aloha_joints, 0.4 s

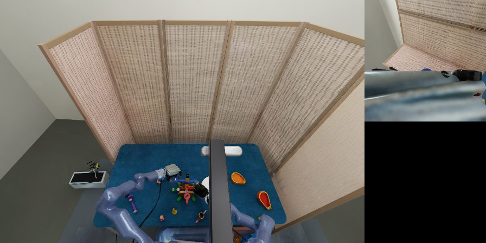R joints 30 -110 55 -114 18 63 11, 427 1 200, 72 51 47, 53 3 -85, 21, tips -33 86 128, -31 130 131, -28 83 92, -42 84 79, -72 97 93. L joints -57 -60 -23 -87 -38 -20 -245, 420 150 218, -41 -21 -89, 65 -75 -12, 36, tips 18 78 125, 15 137 127, 15 85 84, 29 85 71, 58 99 87. Camera -56 73 1302, 70 4 -72, 5 -100 0
[-1.002, -1.042, -0.405, -1.511, -0.661, -0.351, -4.271, 0.39, 0.018, 0.078, 0.125, 0.015, 0.137, 0.127, 0.015, 0.085, 0.084, 0.029, 0.085, 0.071, 0.058, 0.099, 0.087, 0.519, -1.917, 0.958, -1.983, 0.306, 1.102, 0.192, 0.23, -0.033, 0.086, 0.128, -0.031, 0.130, 0.131, -0.028, 0.083, 0.092, -0.042, 0.084, 0.079, -0.072, 0.097, 0.093]

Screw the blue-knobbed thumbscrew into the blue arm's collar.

[-1.002, -1.042, -0.405, -1.511, -0.661, -0.350, -4.271, 0.00, 0.018, 0.077, 0.125, 0.015, 0.137, 0.127, 0.015, 0.085, 0.084, 0.029, 0.085, 0.071, 0.058, 0.099, 0.087, 0.549, -1.904, 0.932, -1.979, 0.289, 1.103, 0.249, 0.00, -0.033, 0.086, 0.129, -0.031, 0.130, 0.131, -0.028, 0.083, 0.092, -0.042, 0.084, 0.079, -0.072, 0.097, 0.093]
